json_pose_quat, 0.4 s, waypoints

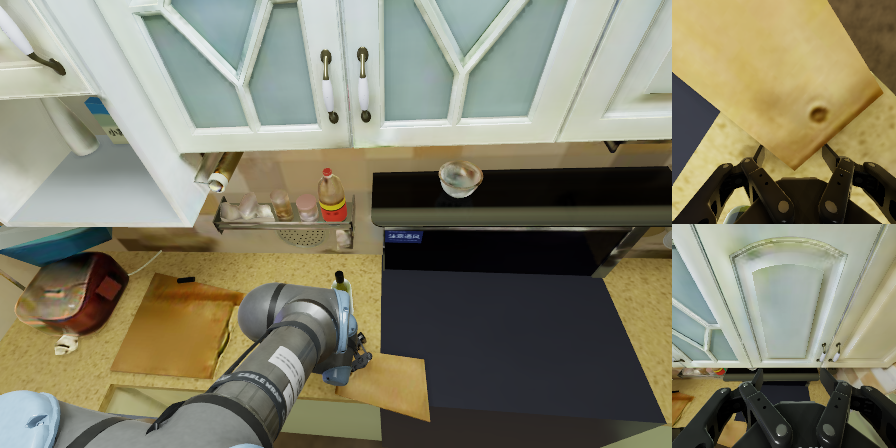R 370 -528 1194, 84 1 -55, 1 -100 0, 87. L 455 139 4, 6 6 -100, -63 78 1, 88. Camera -2 -1 1292, 64 14 -76, 9 -99 -11
{"right": {"position": [0.370, -0.528, 1.194], "rotation": [0.002, -0.880, -0.005, -0.475], "gripper": 0.087}, "left": {"position": [0.455, 0.139, 0.004], "rotation": [0.038, -0.333, 0.942, 0.016], "gripper": 0.088}}

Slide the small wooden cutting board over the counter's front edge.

{"right": {"gripper": 0.088}, "left": {"position": [0.438, 0.111, 0.006], "rotation": [0.041, -0.338, 0.940, 0.015]}}
